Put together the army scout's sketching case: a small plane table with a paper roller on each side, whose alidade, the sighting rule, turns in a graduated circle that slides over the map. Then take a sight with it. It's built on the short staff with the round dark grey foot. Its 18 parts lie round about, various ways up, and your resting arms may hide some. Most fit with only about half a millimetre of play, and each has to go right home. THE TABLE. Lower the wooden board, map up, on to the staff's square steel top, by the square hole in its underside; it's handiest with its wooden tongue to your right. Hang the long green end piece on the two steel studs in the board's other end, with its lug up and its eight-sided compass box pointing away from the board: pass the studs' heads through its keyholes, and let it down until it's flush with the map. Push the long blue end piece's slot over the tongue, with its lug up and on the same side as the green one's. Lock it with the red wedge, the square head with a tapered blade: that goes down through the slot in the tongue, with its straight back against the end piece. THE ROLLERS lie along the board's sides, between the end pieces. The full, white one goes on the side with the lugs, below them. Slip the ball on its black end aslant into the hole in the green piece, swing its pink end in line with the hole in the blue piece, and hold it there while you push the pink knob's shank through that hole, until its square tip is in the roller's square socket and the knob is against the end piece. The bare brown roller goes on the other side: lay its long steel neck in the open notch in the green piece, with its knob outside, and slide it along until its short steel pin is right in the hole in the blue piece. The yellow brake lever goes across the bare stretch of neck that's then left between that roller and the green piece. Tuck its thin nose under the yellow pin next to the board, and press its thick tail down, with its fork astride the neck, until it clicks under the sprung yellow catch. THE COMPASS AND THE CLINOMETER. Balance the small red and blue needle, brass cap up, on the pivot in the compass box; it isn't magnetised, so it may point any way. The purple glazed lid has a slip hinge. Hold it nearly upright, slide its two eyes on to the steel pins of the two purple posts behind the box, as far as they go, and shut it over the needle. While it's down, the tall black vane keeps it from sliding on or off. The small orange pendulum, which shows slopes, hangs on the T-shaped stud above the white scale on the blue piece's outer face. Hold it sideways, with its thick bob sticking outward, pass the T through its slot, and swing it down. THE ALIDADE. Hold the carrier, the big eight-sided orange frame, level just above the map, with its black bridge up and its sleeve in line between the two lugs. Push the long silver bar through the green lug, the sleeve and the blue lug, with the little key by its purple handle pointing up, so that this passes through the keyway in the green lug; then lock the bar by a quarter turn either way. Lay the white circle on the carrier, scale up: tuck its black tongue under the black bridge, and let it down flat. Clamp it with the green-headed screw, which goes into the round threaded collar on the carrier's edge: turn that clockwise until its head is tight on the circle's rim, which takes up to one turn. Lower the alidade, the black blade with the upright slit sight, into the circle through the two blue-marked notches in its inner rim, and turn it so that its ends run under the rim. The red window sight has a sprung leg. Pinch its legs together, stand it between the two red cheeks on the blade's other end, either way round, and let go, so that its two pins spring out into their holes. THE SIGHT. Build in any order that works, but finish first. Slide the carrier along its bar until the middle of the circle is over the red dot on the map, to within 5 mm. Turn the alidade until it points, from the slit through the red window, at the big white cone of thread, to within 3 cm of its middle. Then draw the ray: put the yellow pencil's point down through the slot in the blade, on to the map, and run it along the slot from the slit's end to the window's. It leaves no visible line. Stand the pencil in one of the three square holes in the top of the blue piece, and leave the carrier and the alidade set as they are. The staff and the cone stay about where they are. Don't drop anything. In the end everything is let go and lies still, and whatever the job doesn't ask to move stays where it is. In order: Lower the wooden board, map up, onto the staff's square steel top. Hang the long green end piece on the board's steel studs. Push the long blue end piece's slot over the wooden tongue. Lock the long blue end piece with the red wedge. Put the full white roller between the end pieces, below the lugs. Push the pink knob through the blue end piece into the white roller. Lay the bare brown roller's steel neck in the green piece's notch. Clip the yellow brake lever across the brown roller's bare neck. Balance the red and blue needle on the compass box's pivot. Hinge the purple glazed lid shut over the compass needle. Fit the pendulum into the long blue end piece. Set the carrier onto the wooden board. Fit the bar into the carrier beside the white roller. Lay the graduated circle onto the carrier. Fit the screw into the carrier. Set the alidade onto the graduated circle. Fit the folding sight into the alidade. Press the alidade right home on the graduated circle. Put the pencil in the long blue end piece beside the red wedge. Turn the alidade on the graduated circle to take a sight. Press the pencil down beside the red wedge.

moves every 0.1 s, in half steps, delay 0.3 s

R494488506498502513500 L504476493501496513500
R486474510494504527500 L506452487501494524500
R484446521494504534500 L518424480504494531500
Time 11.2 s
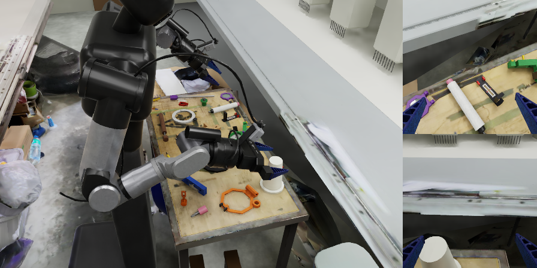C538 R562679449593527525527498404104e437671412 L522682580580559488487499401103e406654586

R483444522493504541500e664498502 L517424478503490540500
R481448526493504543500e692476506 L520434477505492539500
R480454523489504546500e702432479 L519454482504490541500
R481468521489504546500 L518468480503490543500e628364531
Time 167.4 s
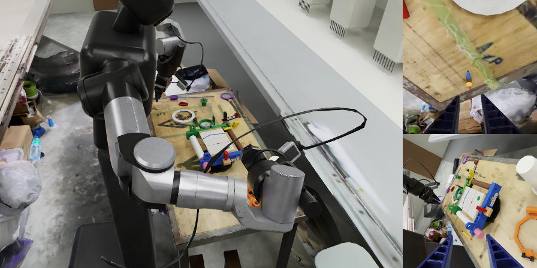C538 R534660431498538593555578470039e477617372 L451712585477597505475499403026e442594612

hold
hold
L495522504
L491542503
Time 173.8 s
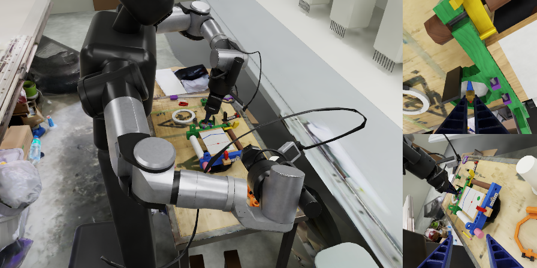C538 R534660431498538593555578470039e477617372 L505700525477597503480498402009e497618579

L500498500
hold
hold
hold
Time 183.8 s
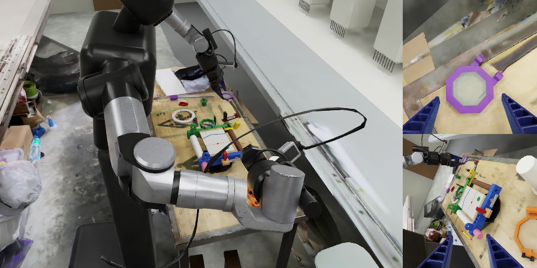C538 R534660431498538593555578470039e477617372 L530722613548587489478500402073e453612612

hold
L499500502499500502460
L499500502499500502460
L500500500500500500460
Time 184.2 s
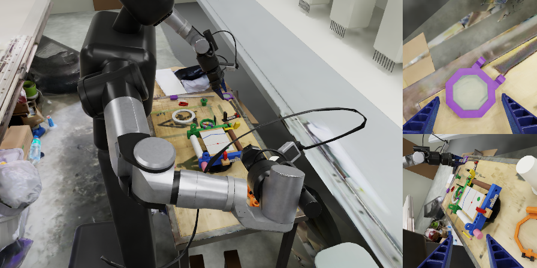C538 R534660431498538593555578470039e477617372 L531723613548587489478500402073e453613612

L498502499500500500460
L498502499500500500460
L501500498500500500460
hold
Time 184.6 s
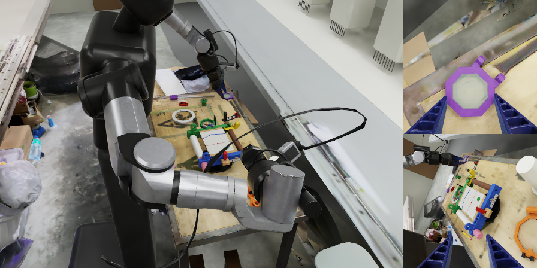C538 R534660431498538593555578470039e477617372 L531723613547587489478499402055e453613612

hold
hold
hold
R497514512496510517500 L499470494
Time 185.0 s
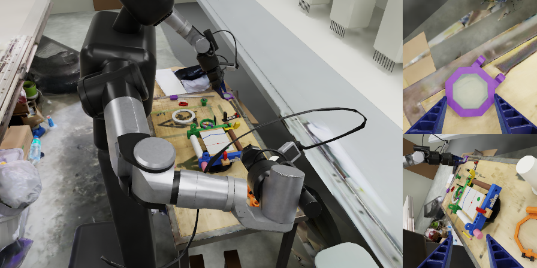C538 R534660431498538593555578470039e477617372 L531723613547587489478500402055e453612612

R494526524491518532500 L498438492
R484538535488524545500 L495434475508504503490
R489522524491516528500 L492458464511504505490
R485526526492516531500 L487454439513506506490
R494520517494514524500 L490464460511504505490
R485528526491516532500 L493456438514508504490
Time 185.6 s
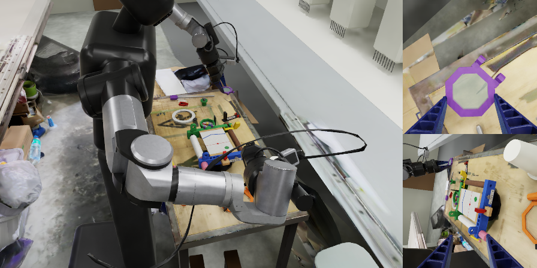C538 R534665436501544590531585458039e475615371 L530713610546589492478503403055e451604612

R488538537485528548500 L481446423524506511490
R479544546485530552500 L485438395525512509490
R480544545484530554500 L483444394527512510490
R482544546484530554500e516514508 L480450391526512512490
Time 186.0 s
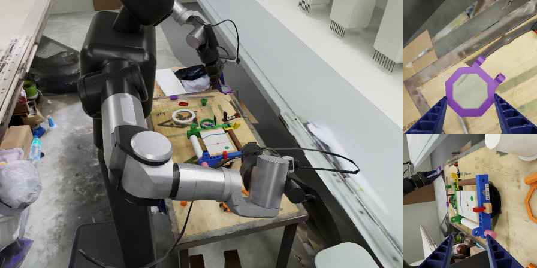C538 R532671441503550586502586450039e474613371 L526705600540592502475513404055e452599612

R484542547487530553500e520520510 L482452393527512510490
R483540548487530553500 L481456394528512511490e611558451
R484542547484530554500 L480458391528512511490e626558424
R483542548485530552500 L480462391528510511490
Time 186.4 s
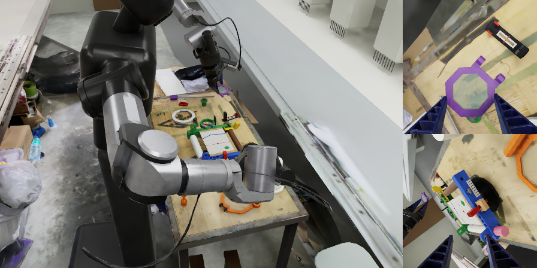C538 R528682451499562578449567446039e478614372 L521693577531593521467532411055e467603606

R484544547485530552500 L481462394530512512490
R483540544485528552500 L481468397530510512490
R488540540484528550500 L483470398533510512490e590430322
R492532531488522537500 L486478400534510510490e561440311
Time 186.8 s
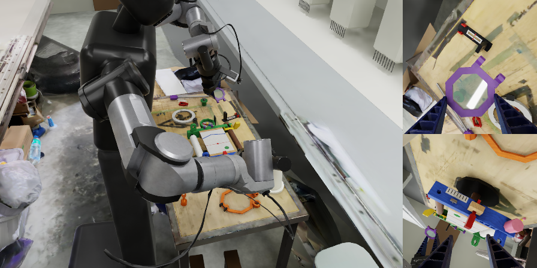C538 R525691461490569572416532457039e484618376 L516685554524589539456546423055e491609585

R494524524491516528500 L487486399534508510490
R500512512496508514500e506518509 L486502415528506509490
R501504503e499512502 L497506457512502503490e499506428
L502502494
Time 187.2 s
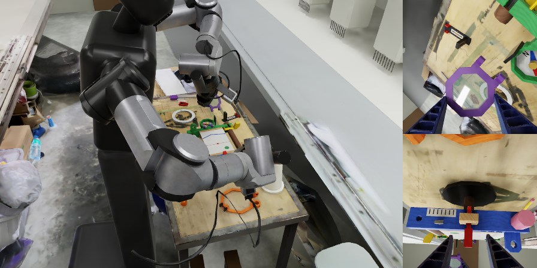C538 R522697468481571568404501472039e490622380 L511681532519579558446558439055e506603553

L502498504
hold
hold
hold
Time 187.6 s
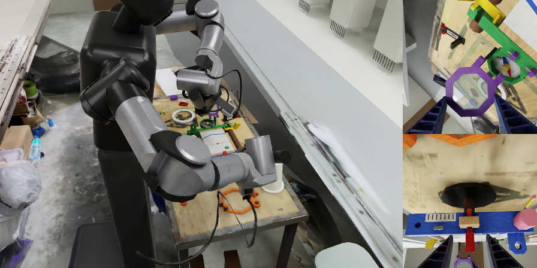C538 R522698468480571568404500472039e490624381 L510682526519576562444560443055e506603538

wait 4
L497510493503500502490
L496522488505500503490
Re498500499 L495518490e498506477
L497516491503502502490e497506479
Re498500499 L500510493e498514489
L497516491502502501490
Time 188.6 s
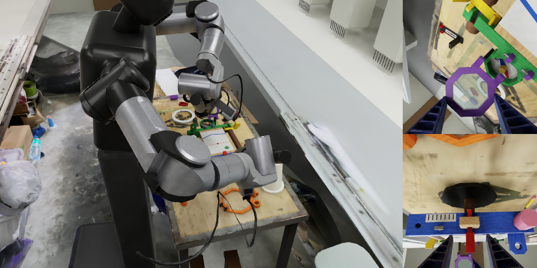C538 R522698468480571568404500472039e490624381 L510684525518575563444560444055e506605536

L498512492
L499506494
hold
hold
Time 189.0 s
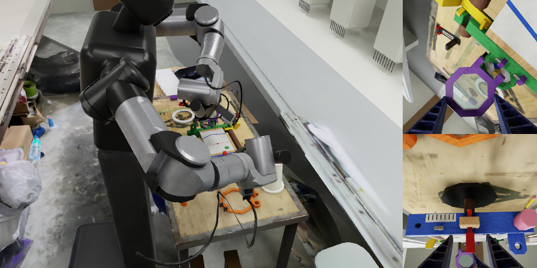C538 R522698468480571568404500472039e490624381 L509686524517574565442561445055e506607533

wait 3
R497512512500502500500
R492524523
R486524525502500501500
R491518521
R495516516
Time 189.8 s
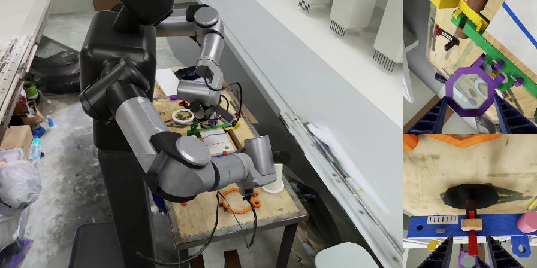C538 R522700470481571568404500473039e491625382 L509687524518574565442561446055e506607533

R497514512
R498508506
hold
hold
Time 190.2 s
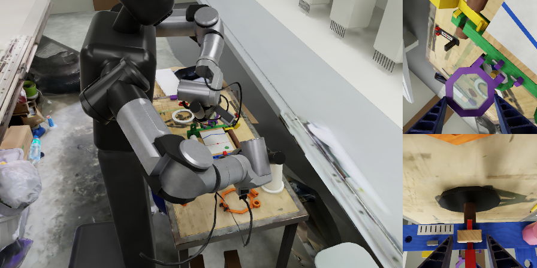C538 R521703473481570568404500473039e491628383 L509687524518574565442561446055e506607533

hold
R500500500500500500461
R500500500500500500460
R500500500500500500475
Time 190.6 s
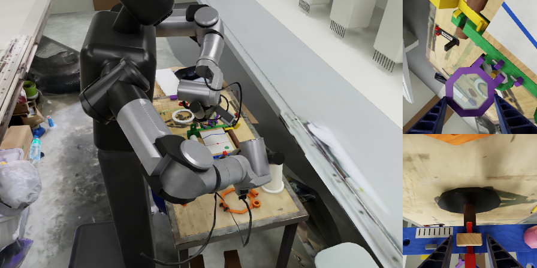C538 R521704474481570568404500473039e491628384 L509687524518574565442561446055e506607533

R500500500501500498475
R500500500501500498475
hold
hold
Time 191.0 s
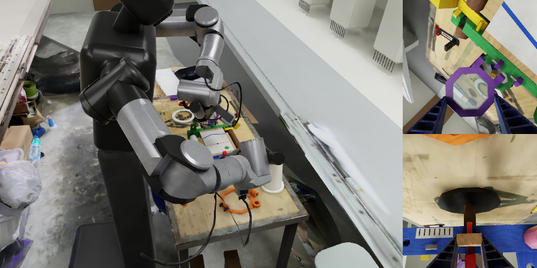C538 R521704474481570568404500473026e491628384 L509687524518574565442561446055e506607533

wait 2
L500504500
L500508500
L500508500
L501508498501500498490
L499510497
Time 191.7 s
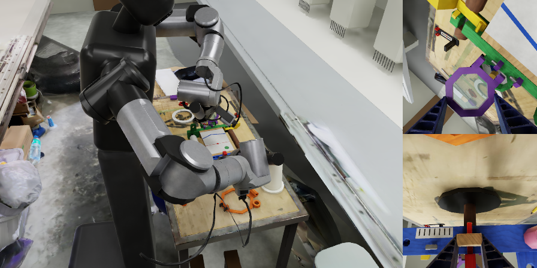C538 R521704474481570569404501473026e491628383 L509687523518574564442561446055e506608533

L498510499
L498504499
L496500499
L496500499
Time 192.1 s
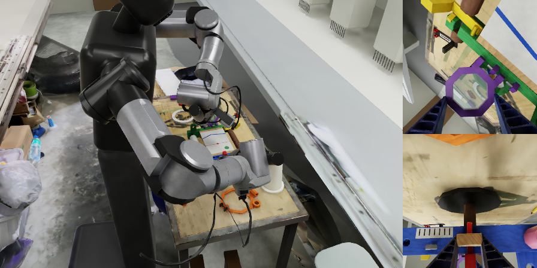C538 R521704474481570569404501473026e491628383 L509689523518574565442561446055e506609532

hold
hold
hold
L499498497
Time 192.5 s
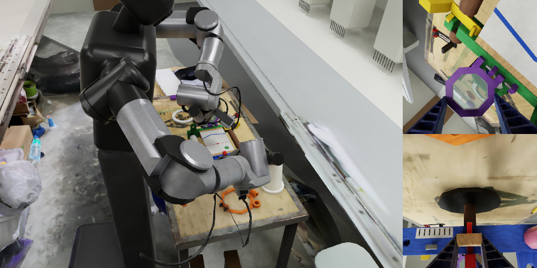C538 R521704474481570569404501473026e491628383 L509690523518574565443562446055e506609531

L501498498
L499498497
L497498498
L495500497
L494498498
L494498498
L492500497
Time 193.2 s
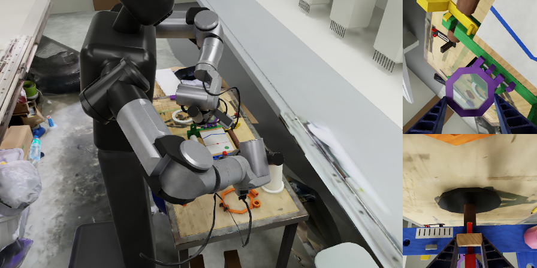C538 R521704474481570569404501473026e491628383 L508690523518574565443562446055e506609531

L494500498
L494500498
L494500498
L492500497
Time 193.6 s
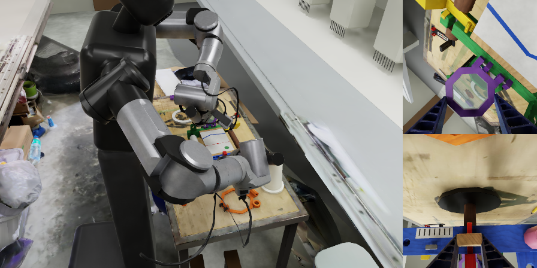C538 R521704474481570569404501473026e491628383 L507690522519574565443562446055e505610530

L494500498
hold
hold
hold
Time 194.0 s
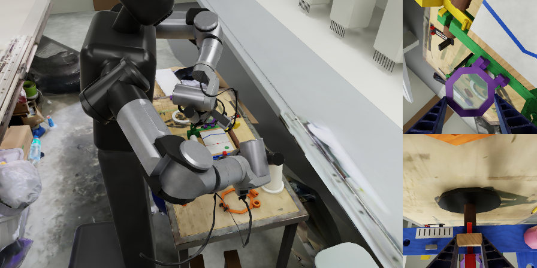C538 R521704474481570569404501473026e491628383 L506690522519574565443562446055e506609532

L498502503488500497490
L499506509474500492490
L498508511467502493490
L496508509467502493490e500442562
L497508508468500491490e496438557
L499508509469502492490
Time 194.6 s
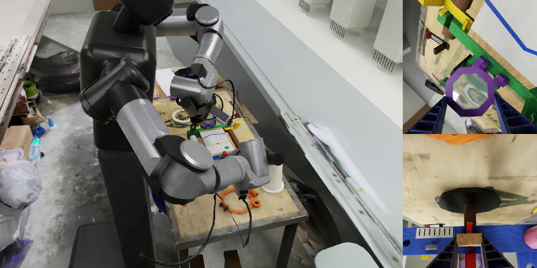C538 R521704474481570569404501473026e491628383 L506690523521581555445557439055e506606538

L497508508469502492490
L497510508468500491490
L497510508468500491490
L496510507468500491490
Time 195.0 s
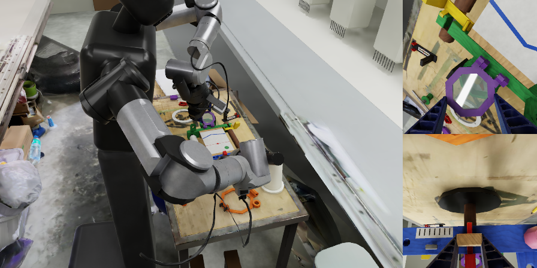C538 R521704474481570569404501473026e491628383 L506692524527590535448544427055e506598552

L497510505468502494490
L497510505468502494490
L497506505482500495490e474520557
L496502502e492516519
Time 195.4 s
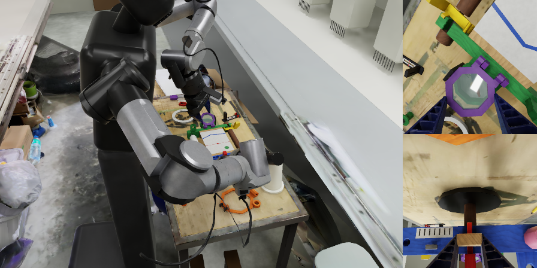C538 R521704474481570569404501473026e491628383 L506695525534594509450526417055e501598570

hold
hold
hold
hold
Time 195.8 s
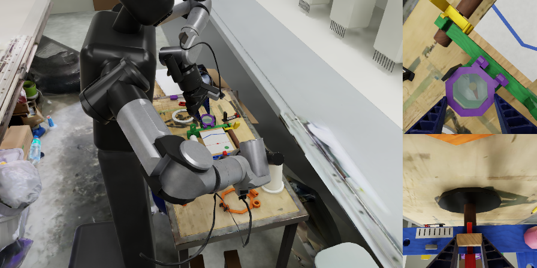C538 R521704474481570569404501473026e491628383 L505695526536593502451521415055e497600579

R500500500499500502515 L500500500500500500515
R500500500499500502515 L500500500500500500515
R501500498500500500512 L502500501500500500512
hold
hold
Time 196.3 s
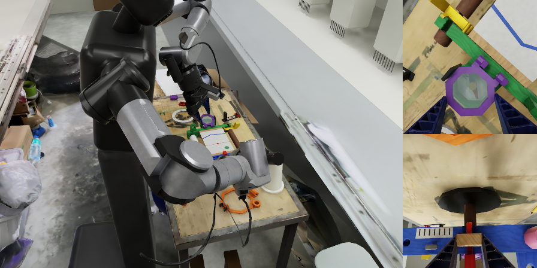C538 R521704474481570568404500473033e491628384 L505695526536593502451521415062e497600579

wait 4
R502492494 L497488501
R502486489 L490478501
R505480482 L494482498
R505474477 L498494499
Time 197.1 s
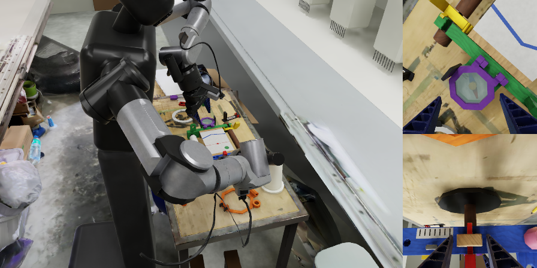C538 R521704474481570568404500473039e491628383 L505695526536593502451520415068e497600579

R506474476
R505474477
R502486487
R499496497
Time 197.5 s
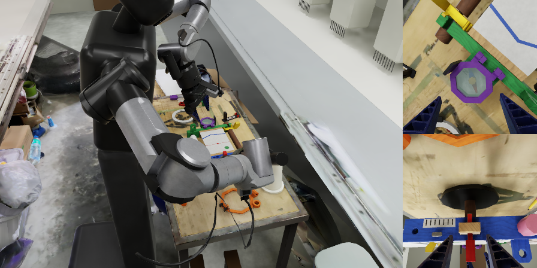C538 R522700469481570569404500473039e490625382 L504693526536593502451520415068e497598579

hold
hold
hold
L501500498502500501465
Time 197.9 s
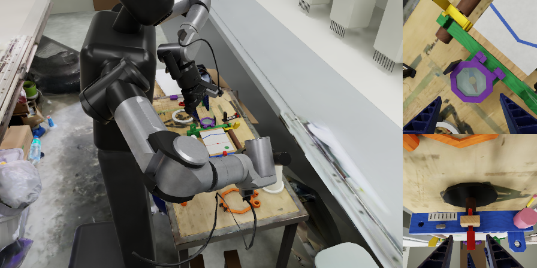C538 R523697467481571568404500474039e489623380 L504693526536593502451520415068e497598579

L501500498502500501465
L503500499500500500479
hold
hold
hold
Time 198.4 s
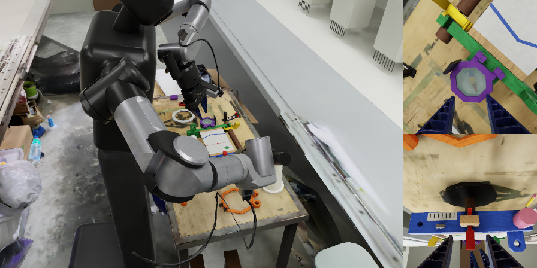C538 R523697467481570568404500473039e489623380 L504693526535593502451521415036e497598579

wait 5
R501480484501502498500 L516482482497508501500
R502460468 L532464466494516501500
R506442451499506497500 L551446447493522500500
R504430446498506499500 L558440437493526500500
R503426440498506499500 L551446419489532498500
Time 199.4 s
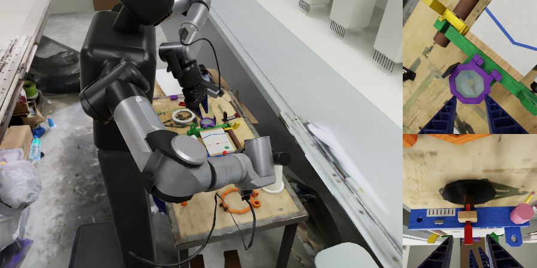C538 R523693464482570569403501474039e487619378 L507689522534594498445519418034e496595579

R505424441499506497500 L537458407487536501500e512504482
R502430442498506499500 L512480398486540503500e521526471
R504434446498506499500 L496498392486540503500
R502450456 L478512395488542504500
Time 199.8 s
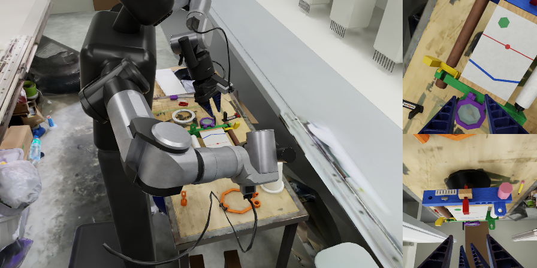C538 R523678452485570570402501479039e481607373 L516679506531594484426513434034e497591576

R506462466498504499500 L474516397488540504500
R505480482 L466524402490538505500
R505494492 L464530402489536502500e523554446
L454540413491534503500e518562447
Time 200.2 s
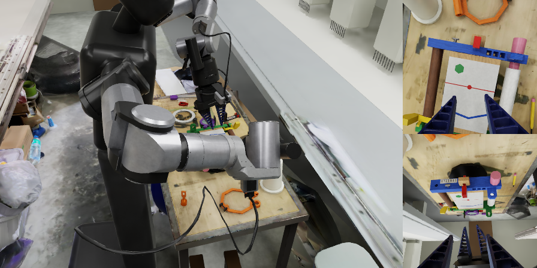C538 R523667444487571570402501481039e476598371 L514680487523592469411507456034e501596569

L444548421492530505500
L441554430493524503500
L434562440493522503500
L432562446495520504500
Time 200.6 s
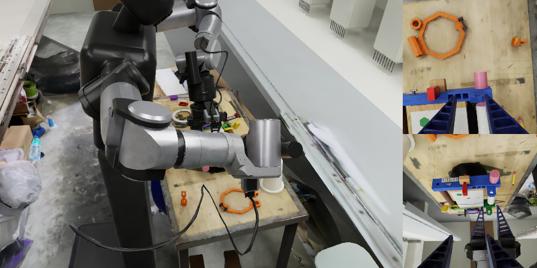C538 R523665443488571570402501482039e475597371 L505687467511590457402503481034e505606558

L435560450496520502500
L450546460496516502500e491558463
L461536472498510503500e490550475
L482518484
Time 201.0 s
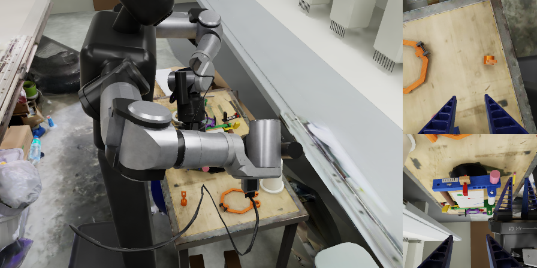C538 R523666442488571570402501482039e475597371 L492699454503588452400501497034e506617547

L492506495
hold
hold
hold
